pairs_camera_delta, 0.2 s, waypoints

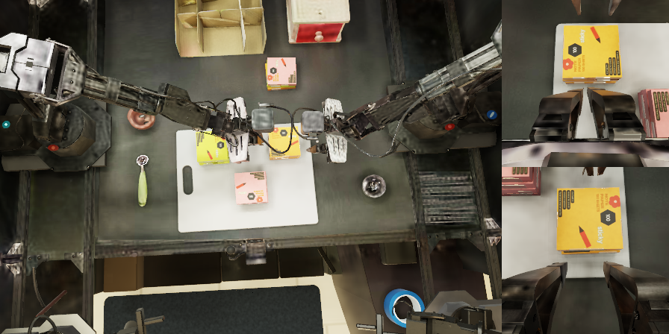R 148 -67 976, -53 19 83, -5 -98 19, 40. L 23 -73 978, 61 13 78, 6 98 -20, 4. Camera 1002, 0 -20 -98

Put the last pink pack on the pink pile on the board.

R: position x=+4 y=-15 z=-6 rotation rx=+0.1 ry=+0.0 rz=+0.3 grip=-1 | L: position x=-4 y=-14 z=-10 rotation rx=-0.3 ry=+0.7 rz=+0.1 grip=-1
